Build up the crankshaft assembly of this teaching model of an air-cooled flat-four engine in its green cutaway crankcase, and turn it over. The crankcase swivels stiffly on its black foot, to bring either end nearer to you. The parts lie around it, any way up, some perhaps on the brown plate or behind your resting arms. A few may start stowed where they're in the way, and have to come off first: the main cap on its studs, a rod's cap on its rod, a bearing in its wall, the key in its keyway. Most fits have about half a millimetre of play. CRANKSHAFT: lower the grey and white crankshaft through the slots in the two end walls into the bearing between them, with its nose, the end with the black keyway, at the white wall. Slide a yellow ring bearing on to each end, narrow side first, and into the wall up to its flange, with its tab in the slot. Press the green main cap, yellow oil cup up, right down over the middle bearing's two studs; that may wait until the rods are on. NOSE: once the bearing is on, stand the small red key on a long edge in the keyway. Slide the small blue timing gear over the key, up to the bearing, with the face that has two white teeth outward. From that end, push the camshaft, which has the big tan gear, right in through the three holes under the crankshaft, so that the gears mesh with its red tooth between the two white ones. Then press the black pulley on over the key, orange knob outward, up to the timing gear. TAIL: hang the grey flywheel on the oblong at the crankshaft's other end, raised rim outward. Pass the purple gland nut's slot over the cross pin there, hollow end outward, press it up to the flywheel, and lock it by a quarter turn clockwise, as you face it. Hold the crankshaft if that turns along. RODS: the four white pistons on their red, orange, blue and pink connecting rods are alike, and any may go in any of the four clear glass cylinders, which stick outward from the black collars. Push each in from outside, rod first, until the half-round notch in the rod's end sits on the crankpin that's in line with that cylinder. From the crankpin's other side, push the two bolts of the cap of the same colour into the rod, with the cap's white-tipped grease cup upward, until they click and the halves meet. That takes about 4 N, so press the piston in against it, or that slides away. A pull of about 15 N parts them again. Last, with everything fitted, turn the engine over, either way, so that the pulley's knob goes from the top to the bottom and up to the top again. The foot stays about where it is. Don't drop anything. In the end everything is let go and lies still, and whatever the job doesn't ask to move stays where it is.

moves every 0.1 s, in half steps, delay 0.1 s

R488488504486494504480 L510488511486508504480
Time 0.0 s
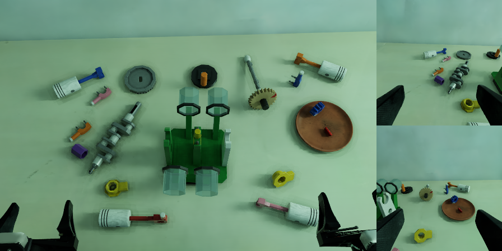C563 R577662296490516598599506509100 L431668292497529596600497503100

R477476509473490510480 L520474523475514510480
R464464517463486511471 L528462542467520513480
R459456524459488512479 L532456556468524515489
R455460535459486510471 L534468570467524511495
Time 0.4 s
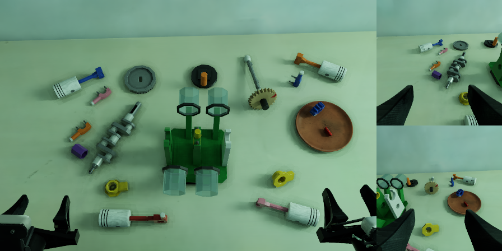C563 R573659297484530594598512513065 L434667295503544590600502496073

R468472527473490506479 L524478551481516507500
R482486515488494504490 L513486531492508503500
R493494505 L506488513
R498494502 L503486510
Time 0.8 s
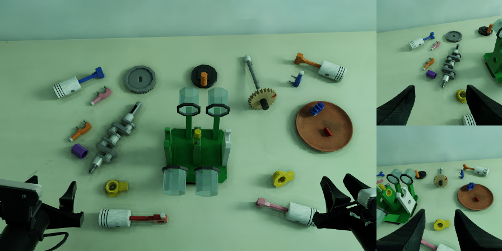C563 R569656301478542588597517516040 L437665302508555583599506487071

R499494504 L503484510
R499494504 L503484510
R498494502 L503488508
R500494502 L501492504
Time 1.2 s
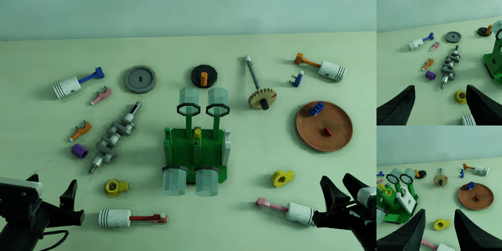C563 R568656301478543587597518516040 L437664302508555583599505487071

L498494502
hold
hold
hold
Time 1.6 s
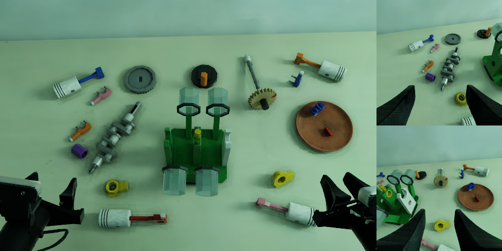C563 R568655301478543588597518516040 L438663303508554584599506486071

hold
hold
hold
hold
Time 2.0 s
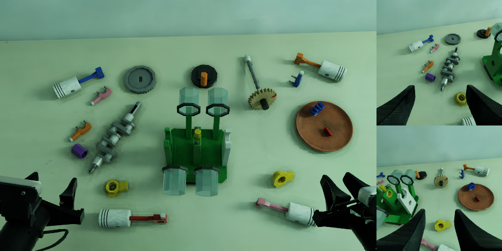C563 R568655301477543588597518516040 L438663303509554584599506486071

hold
R483496507486494502486 L510504527490508503500
R465492511472488504486 L520506556479514505500
R467492511475488506494 L520504554483514507500
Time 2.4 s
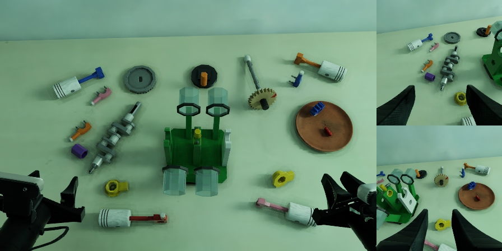C563 R567655302476546585597519517030 L438664305510557581599506484071

R464496513472492504500 L520510558482514505500
R460498516470492500500 L523522563480516505500
R462498518471494498500 L521522562481516507500
R459500526471498494500 L523530563482516505500
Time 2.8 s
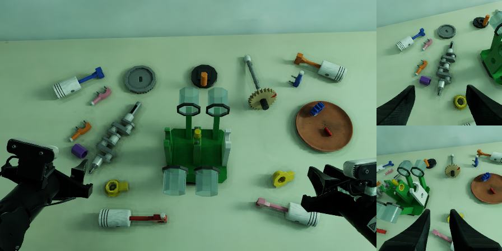C563 R560653305469559575595525519027 L441666315514567573597506475071

R450504533468502490500 L523538563482514505500
R451504535470504490500 L524538557484514504500
R449508536478508485500 L524540555484514504500
R443512537481510482500 L524544553484514504500
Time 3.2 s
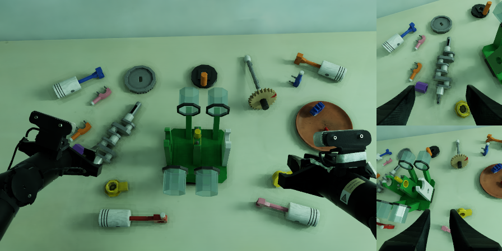C563 R551653310471572563596525516027 L444673326517576563594505468071

R437514539485514482500 L524548551486516502500
R435516540491514481500 L525554547486514502500
R434518536495514482500 L525556545486514502500
R436518532499514482500 L522558543486512502500
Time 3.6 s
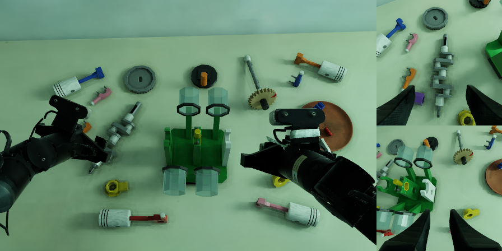C563 R538656317482580557598516508027 L447682335520581555592504460071

R433520528504514483500 L522560539488512502500
R433520524508512485500 L524562537490512501500
R432520522510512484500 L523562535490512501500
R432520518514510488500 L523558531492510501500
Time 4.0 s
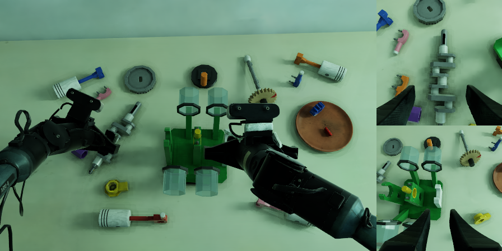C563 R525660321493581558600507503027 L450692342522585547590501456071

R436518515517510490500 L522550525494508501500
R443516512517508491500 L519542518496506501500
R455510511513508492500 L516534514
R471510512511506494500 L513518508
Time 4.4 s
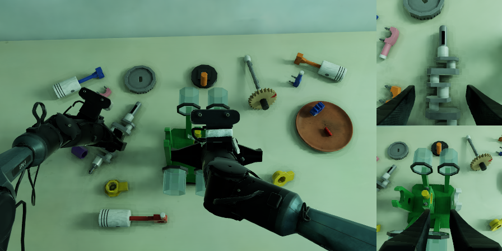C563 R512665323498577564600503500027 L452701346523587543588500453071

R484510516510504497500 L510506503
R490510518510504497500 L510500499
R492508515508502497500 L510498497
R492504513508502499500 L510498497
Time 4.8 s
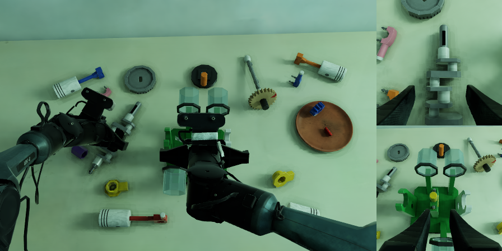C563 R509668324501575566600500498027 L452703347523587543588500453071

R492504513506500499500 L510500497
R492504511506500499500 L508500497
R490504512506500499500 L504498497
R491500509506500499500
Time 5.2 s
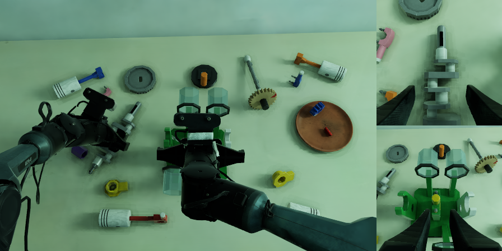C563 R507670326503574567600500497027 L453703347524587543588500452071

R495496507
R499494506
R501492504
R503492504
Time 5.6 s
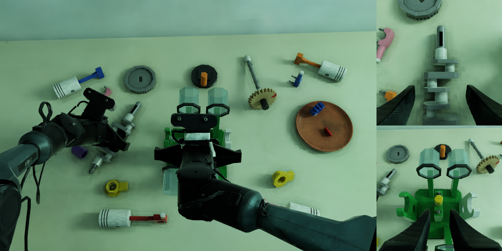C563 R506671326503573568600499496027 L453703347524587543588500452071

R503494504
R502496502
hold
hold
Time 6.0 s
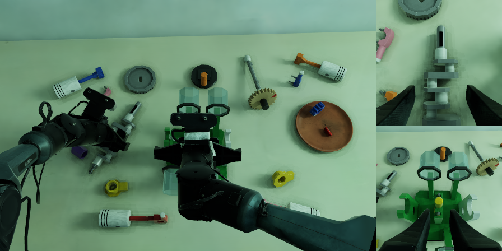C563 R506670327503572569600499497027 L453703347524587543588500452071

hold
R499512510 L507512509
R499522520 L510522517
R497530525502498502500 L513528522502500500500
R502532526 L509530523
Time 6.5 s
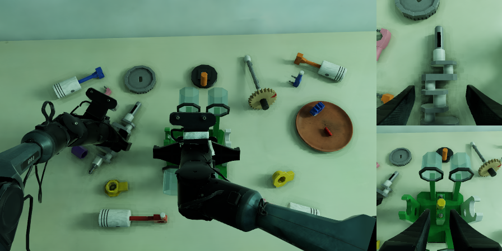C563 R505671328501572570600500498027 L454705348524587542587499451071

R505530523 L505524521
R505524520 L503520518
R507524519 L502518516
R506520515 L500516514
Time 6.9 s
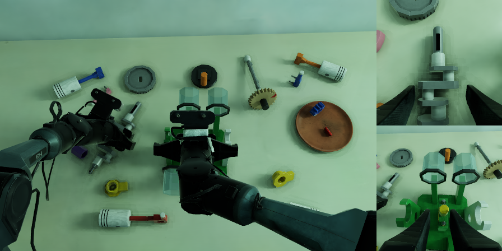C563 R505674331499571570600502499027 L456708350525587543587499451071

R506520515 L500516514
R506520515 L500516516
R506518513 L500514514
R506514511 L499510510
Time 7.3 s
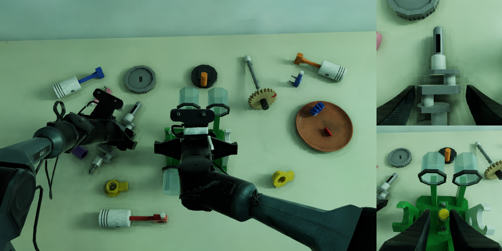C563 R505676333499571570600502499027 L456710351525587543587499451071

R505512507 L499508508
R505510505 L497506507
R505508505 L497506507
R507508505 L497506507
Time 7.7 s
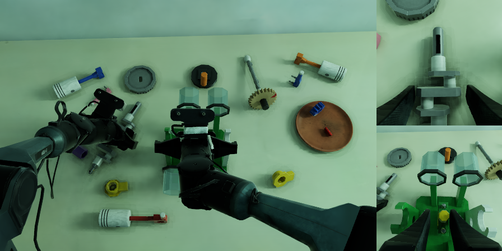C563 R505677334500571570600501499027 L457711351525587543587500451071

R505506503 L497504507
R502504502498502498483 L499502504500500500483
R502502502500502498483 L500500502500500500483
R500500502500502500493 L500500500500500500492
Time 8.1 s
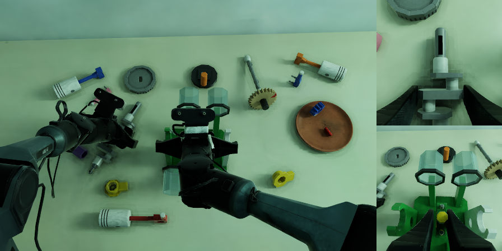C563 R506678334501571570600500498015 L456711352524587544587500451060

hold
hold
hold
R498500500500500500487 L500500498500500500460
R498500500500498500487 L500500498500500500460
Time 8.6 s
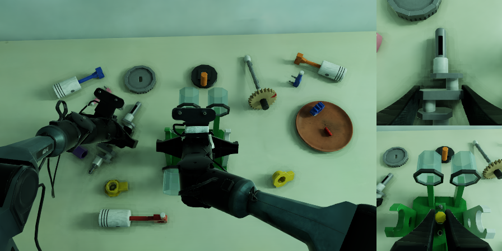C563 R506678334502572570600500497013 L456711352524587544587500451057

R498500500500498500488 L500500498500500500460
L500500500
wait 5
R500494500
R500488500
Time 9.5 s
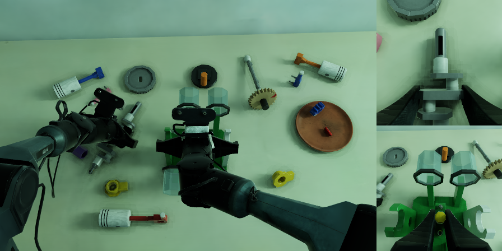C563 R506678334502572570600500498013 L456711352524587544587500451057

R500486500
R498482498
R498476498
R498476498
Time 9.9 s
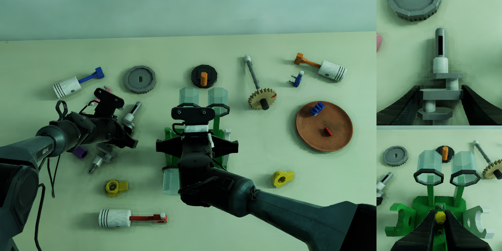C563 R506678334502572569600499498013 L456711352524587544587500451057

R498472500
R498466500
R498466498
R498462498
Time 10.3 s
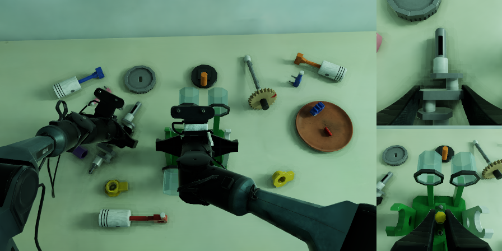C563 R506677334502573568600499498013 L456711352524587544587500451057

R498460498
R498462498
R498460498
R498460498
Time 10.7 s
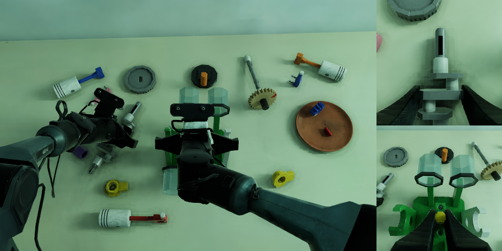C563 R506675334503573568600498498013 L456711352524587544587500451057

R498462498
R498468498
R498472498
R498474498
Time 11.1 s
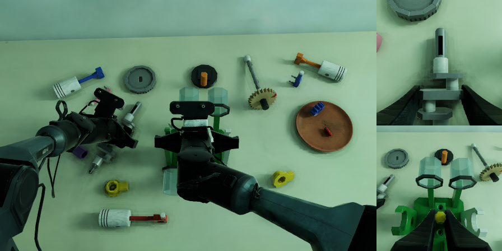C563 R506673334503573569600498498013 L456711352524587544587500451057

R498476498
R498476498
R498480498
R500492498
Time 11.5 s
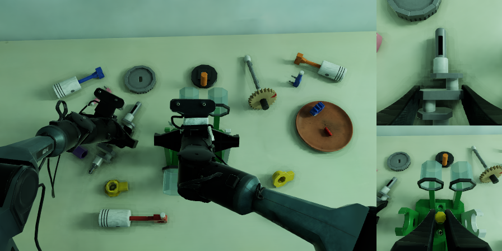C563 R505670335501572570600500498013 L456711352524587544587500451057

hold
R502504498
R502504498
R504504499
R504504499
R504504499
R502502500
R502502500
hold
